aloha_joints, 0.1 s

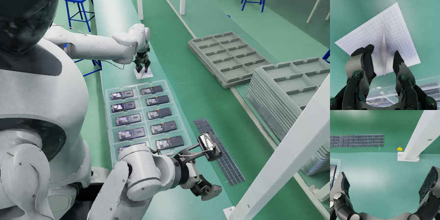R joints -70 -50 83 -136 -56 26 80, 448 -231 260, 79 15 -60, 16 -99 -3, 121. L joints 12 -75 166 -55 168 -7 -73, 350 620 16, 0 0 -100, 92 -38 0, 28. Camera 270 -493 845, 13 67 -73, 98 -19 0
[0.210, -1.312, 2.898, -0.957, 2.938, -0.130, -1.282, 0.24, -1.218, -0.876, 1.450, -2.370, -0.974, 0.452, 1.398, 1.00]

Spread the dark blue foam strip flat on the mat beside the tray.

[0.193, -1.320, 2.909, -0.984, 2.944, -0.141, -1.299, 0.25, -1.218, -0.876, 1.450, -2.370, -0.974, 0.452, 1.398, 1.00]
